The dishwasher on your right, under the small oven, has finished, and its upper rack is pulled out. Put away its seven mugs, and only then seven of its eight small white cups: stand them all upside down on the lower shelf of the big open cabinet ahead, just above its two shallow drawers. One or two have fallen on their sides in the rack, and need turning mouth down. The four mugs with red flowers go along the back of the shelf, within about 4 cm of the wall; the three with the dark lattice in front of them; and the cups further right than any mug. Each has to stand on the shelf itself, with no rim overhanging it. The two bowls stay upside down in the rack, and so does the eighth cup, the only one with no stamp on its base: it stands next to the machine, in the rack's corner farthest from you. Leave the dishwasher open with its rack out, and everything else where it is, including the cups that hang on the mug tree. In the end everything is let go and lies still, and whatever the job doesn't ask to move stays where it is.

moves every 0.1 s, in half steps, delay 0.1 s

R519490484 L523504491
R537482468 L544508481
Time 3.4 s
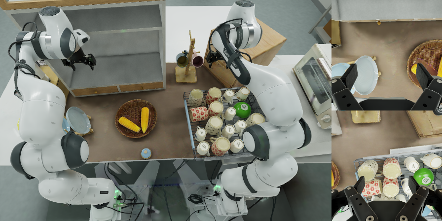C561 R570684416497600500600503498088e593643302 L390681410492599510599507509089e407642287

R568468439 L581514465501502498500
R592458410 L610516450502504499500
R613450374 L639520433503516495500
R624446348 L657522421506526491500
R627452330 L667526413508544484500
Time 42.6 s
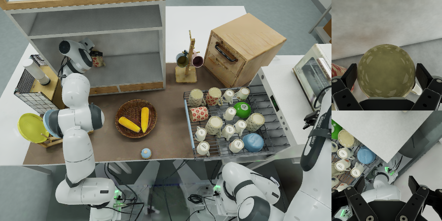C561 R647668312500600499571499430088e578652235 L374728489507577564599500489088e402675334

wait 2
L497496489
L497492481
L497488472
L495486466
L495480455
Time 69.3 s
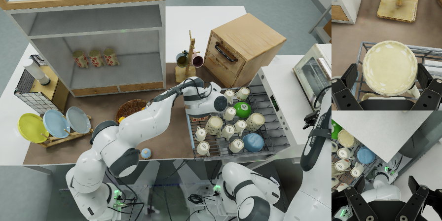C561 R647668312500600499572499430088e578652235 L543728402484576562597501523089e452660299

L507514514
L509512513
L510510511
L510510511
L506510508
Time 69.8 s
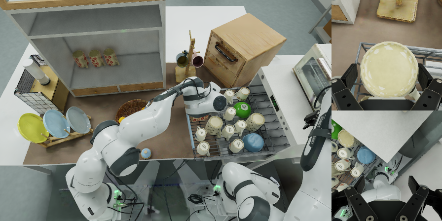C561 R647668312500600499572499430088e578652235 L544729404485576563597501523089e452661300

L505508505
L502504501
hold
L501498496
L501496498
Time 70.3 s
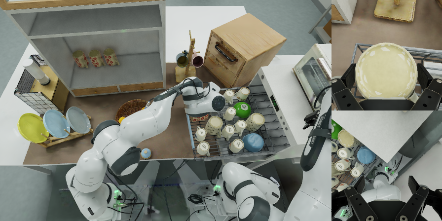C561 R647668312500600499572499430088e578652235 L544730405486576563598499522089e452661300

hold
hold
hold
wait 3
L499498498499500502460
L499498498499500502460
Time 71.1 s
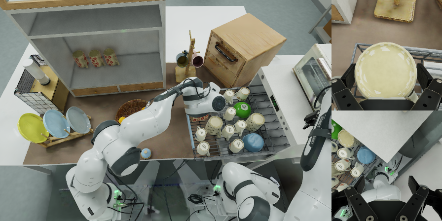C561 R647668312500600499572499430088e578652235 L544730405486576563598499522088e453661300

L499498498499500502460
L498498499499500502460
L498498499500500500460
L498498499500500500460
hold
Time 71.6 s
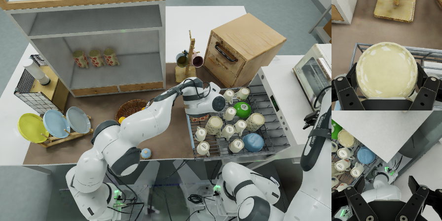C561 R647668312500600499572499430088e578652235 L544730405486576563598500522080e452661300

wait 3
L498488499
L498480499
L498466499
L498454499
L498442499
L501436498
L503452497
L505472495
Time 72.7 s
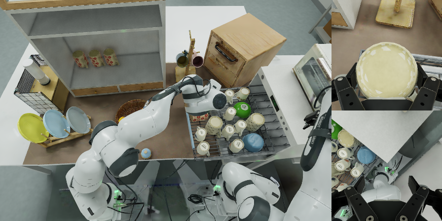C561 R647668312500600499572499430088e578652235 L543722405486575565597499523080e451660299

L507488496493502502490
L507498496493502502490
L509498498
L508500500
L507502504
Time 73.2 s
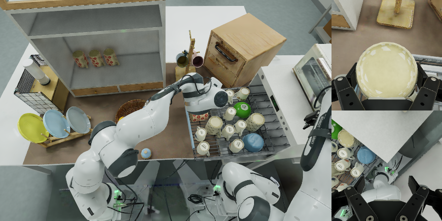C561 R647668312500600499572499430088e578652235 L543719404486576563598500522080e451659298

L505504505
L503504505
L501502502
hold
hold
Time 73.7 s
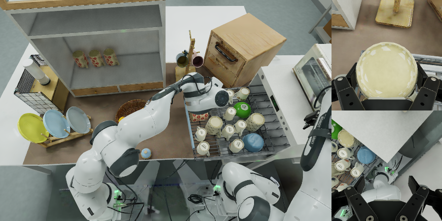C561 R647668312500600499572499430088e578652235 L544720404486576563598500522080e452660299

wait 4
L493494502
L491488504
L481480510
L472476513
L453470521
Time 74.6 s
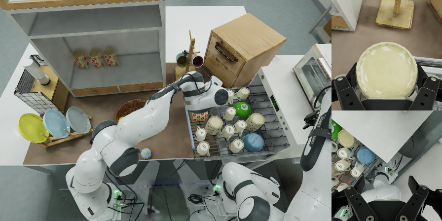C561 R647668312500600499572499430088e578652235 L543719406486576563598500522080e451660299

L437466529
L407462540
L384462548
L357462556
L339462562
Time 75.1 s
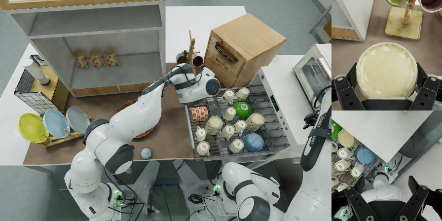C561 R647668312500600499572499430088e578652235 L531712415484576562597501523080e445657300

L323466561
L316470557
L312476548501506496490
L312480540501506496490
L312488530501504496490
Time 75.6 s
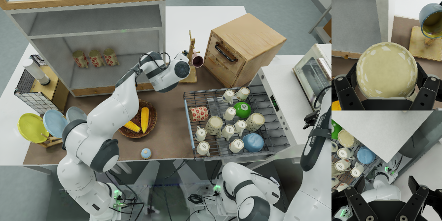C561 R647668312500600499572499430088e578652235 L498705431484576562597502523080e432649298

L312492523
L313498513501504496490
L312502507501506496490
L311508496501506496490
L309512488501504496490
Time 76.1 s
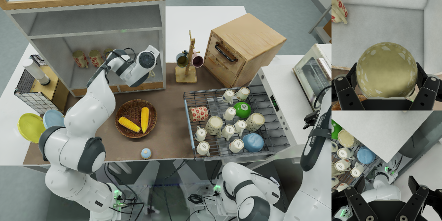C561 R647668312500600499572499430088e578652235 L461702440483577562597502523080e420645292

L310518475502504494490
L314522470502504494490
L316528462502504494490
L318530459503504495490
L319536455503504495490
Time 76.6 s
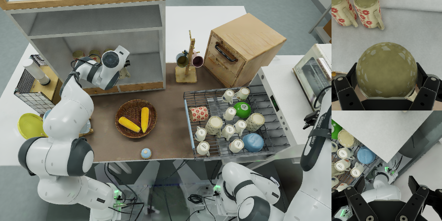C561 R647668312500600499572499430088e578652235 L423705440483578561597503523080e412642286

L322538454503504495490
L325542459503504495490
L327544465505502495490
L343546484505502495490
L359546501507502498490
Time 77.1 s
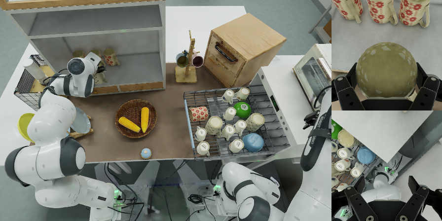C561 R647668312500600499572499430088e578652235 L387712435485578560598502522080e406641283

L387544529507502498490
L406542550506500500490
L424538577506498502490
L431532600505498503490
L438530604505496505490
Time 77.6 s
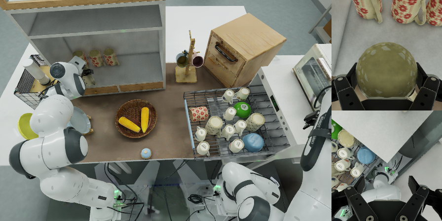C561 R647668312500600499572499430088e578652235 L368720439489579561598499520080e406644291

L443532599505496503490
L455534577503496503490
L464534559
L472528536
L478520521
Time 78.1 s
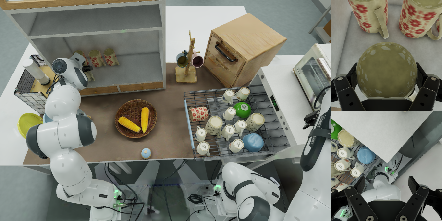C561 R647668312500600499572499430088e578652235 L361728453487578561598500520080e407650307

L480508511
L484500506504496501490
L485498502
L485498500
L485498500
L485498500
L485498500
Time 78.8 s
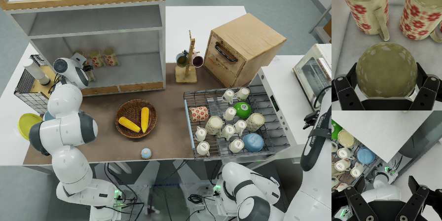C561 R647668312500600499572499430088e578652235 L360730455487578561598501519080e407652310

L487498501
L494500500
L498500499
hold
hold
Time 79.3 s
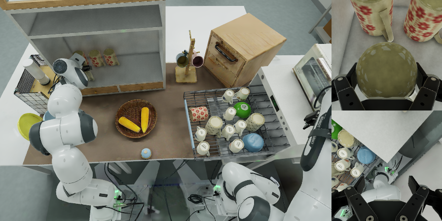C561 R647668312500600499572499430088e578652235 L359730455486577562598501521080e407652311

hold
L502500499501500498514
L502500499501500498508
L502500499500500500508
L502500499500502500505
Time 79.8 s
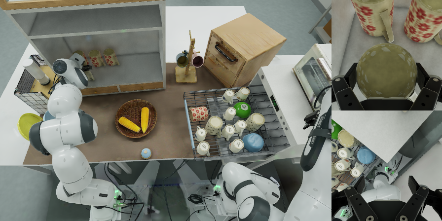C561 R647668312500600499572499430088e578652235 L358729455486577562598500522086e407652311

L505504495
L505506495
L503506495
L502506494
L500504494
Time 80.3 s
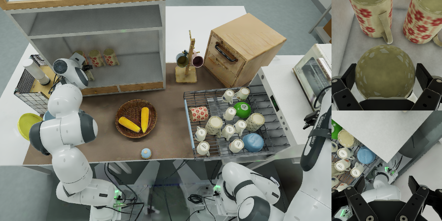C561 R647668312500600499572499430088e578652235 L359729456486577563598500521088e407652311

L500504494
L500504494
L502502486
L506498479
L508492471
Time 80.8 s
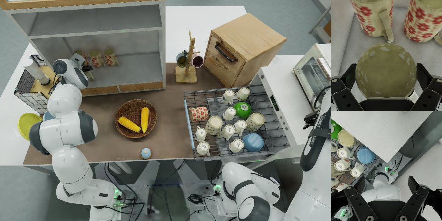C561 R647668312500600499572499430088e578652235 L359730455486577562598501521088e406652310

L509488465
L511486459
L514486456
L516484448
L515484442
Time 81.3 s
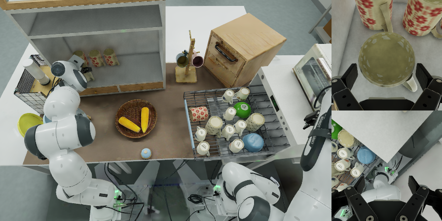C561 R647668312500600499572499430088e578652235 L360729450488577562598499521088e406649305

L518478422501502504500
L521476404501502502500
L532474401502504501500
L542476401500506500500
L569478408501510498500
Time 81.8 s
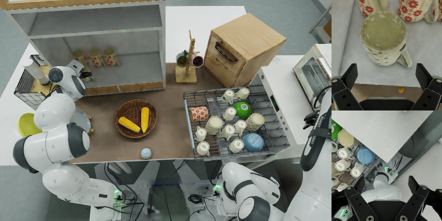C561 R647668312500600499572499430088e578652235 L363725437489577563599501516088e405644293

L591480412502512499500
L624482412501522498500
L649482413501530498500
L668480409494542498500
L677480406488550499500
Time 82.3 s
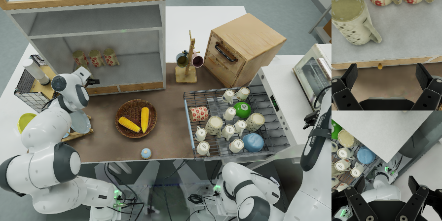C561 R647668312500600499572499430088e578652235 L383722423499578563600501501088e404640274

L679482406476558504500
L677480408469562507500
L674480413466564512500
L670480420465564516500
L667480430470564519500
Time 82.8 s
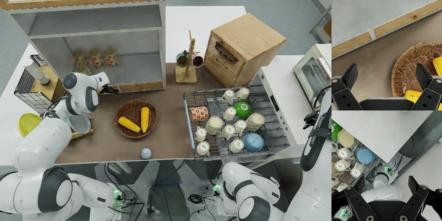C561 R647668312500600499572499430088e578652235 L420720405519587546593499462088e402640260

L665482438477562519500
L665484444488562513500
L665486446496562507500
L667486446505562497500
L671486445510564486500
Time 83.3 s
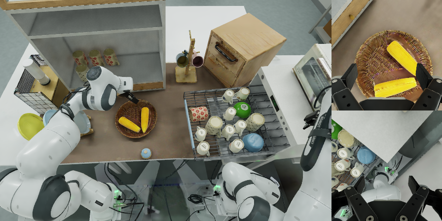C561 R647668312500600499572499430088e578652235 L455717390528592527568501427088e402640259

L674484444515564475500
L675484446519562468500
L675488448517560467500
L673492448512560468500
L674496452508556475500
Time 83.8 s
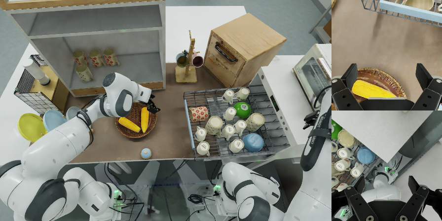C561 R647668312500600499572499430088e578652235 L490714376553583516530500405088e401640262

L678500459506552483500
L684500467504544491500
L691502471501538496500
L694508470498528499500
L698512469498522501500
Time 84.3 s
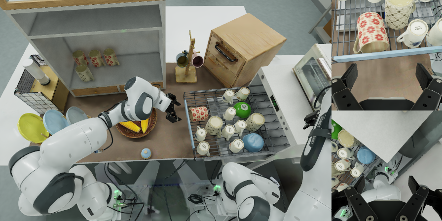C561 R647668312500600499572499430088e578652235 L523713362565576500498502400088e408640270

L685518474498512501500
L674522481
L644528496
L622534507498494501500
L580526517498492501500
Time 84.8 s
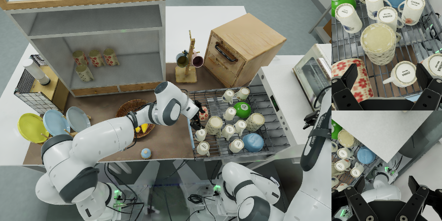C561 R647668312500600499572499430088e578652235 L553716352564576493486502401088e424642278

L549516525498490501500
L528506528498490501500
L518500525498490501500
L515500522498490501500
L513504522498490501500
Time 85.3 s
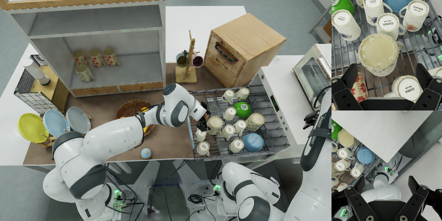C561 R647668312500600499572499430088e578652235 L559718352564576493486502401088e430644281

L511506520498492501500
L509508515499494502500
L506506510
L503502503
hold
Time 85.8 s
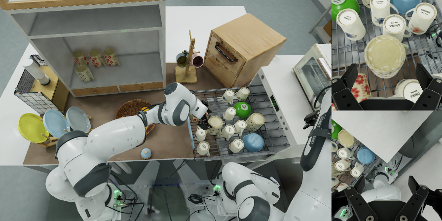C561 R647668312500600499572499430088e578652235 L561718354565576494490501400088e432645282

L496498499
L494498498
L494500498
L496500499
L497498497
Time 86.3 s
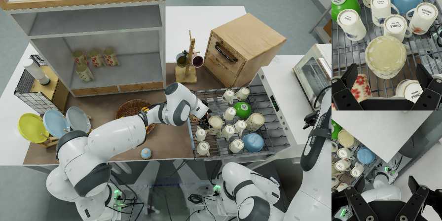C561 R647668312500600499572499430088e578652235 L561718355564577495490502400088e432645282

L497498497
L497498497
L497498497
L503506497
L509514498
L517524498
L525534498
L533542500
L537544499
L541542500
L543536503
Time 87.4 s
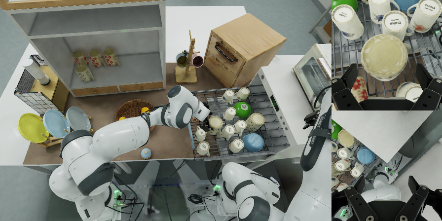C561 R647668312500600499572499430088e578652235 L564724354563578496490502400088e435646283

L543532503
L540528504
L536522503
L530516504
L526510503
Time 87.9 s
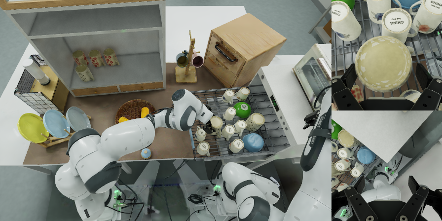C561 R647668312500600499572499430088e578652235 L568729354562578496491502400088e439648285

L522504504
L518502503
L518502503
L516504502
L514504504
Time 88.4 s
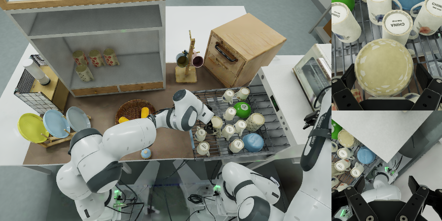C561 R647668312500600499572499430088e578652235 L569730354563578496491501400088e440648286

L509504504
L505502503
hold
hold
L496498501
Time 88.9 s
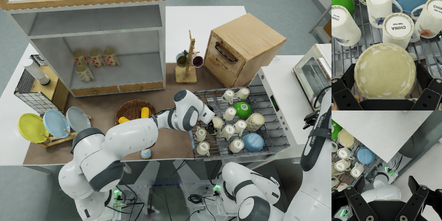C561 R647668312500600499572499430088e578652235 L571730354564577495490501400088e441649286

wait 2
L497500497
L497500495
L497500497
L497500497
L497500497
L497500497498500501460
L497500497498500501460
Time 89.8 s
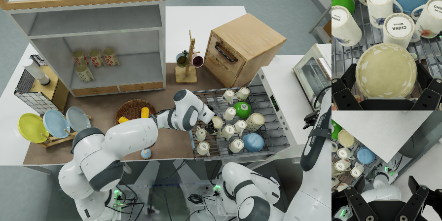C561 R647668312500600499572499430088e578652235 L571730354564577495490502400088e441649287

L497500497498500501460
L497500497498500501460
L497500497498500501460
L497500497498500501460
L497500497
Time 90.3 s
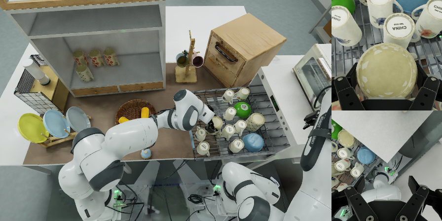C561 R647668312500600499572499430088e578652235 L571730354564576495490502400080e441649287

L497500497
hold
hold
L499490498
L501482498
L500468500
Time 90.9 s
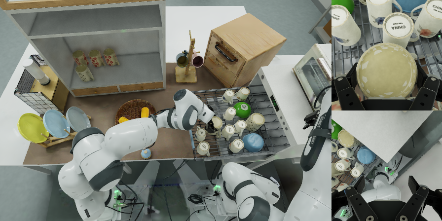C561 R647668312500600499572499430088e578652235 L571730354564577494490500401080e441649287

L501454502
L502438507
L502428509
L503440511
L503458511
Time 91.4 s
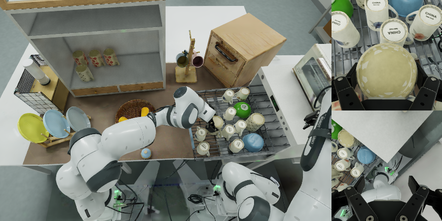C561 R647668312500600499572499430088e578652235 L570724353563577492490499401080e439648286

L503474511
L505484512
L505484512
L505484512
L506486510
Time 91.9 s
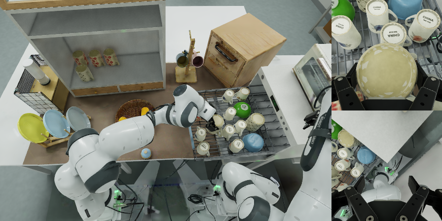C561 R647668312500600499572499430088e578652235 L570722353563577493490499401080e438648285

L506488508
L505494505
L503498503
hold
hold
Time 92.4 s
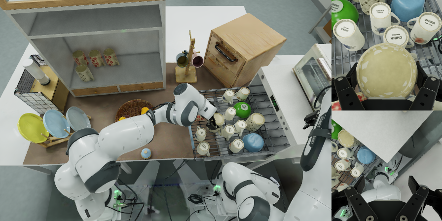C561 R647668312500600499572499430088e578652235 L571720354564577494490500400080e438648285

L502504499
hold
hold
hold
hold
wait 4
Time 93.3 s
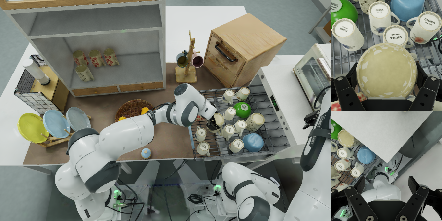C561 R647668312500600499572499430088e578652235 L571720354564577494490500400080e438648285

hold
L499472502
L499446502
L488422505
L476406506
L450412508498500501490
L432424513498498501490
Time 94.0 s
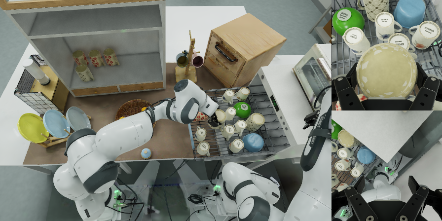C561 R647668312500600499572499430088e578652235 L571711356565576497492502400080e437647285

L402442526498492501490
L378456532495488503490
L342470542495480503490
L319478546495472503490
L302484548495462503490
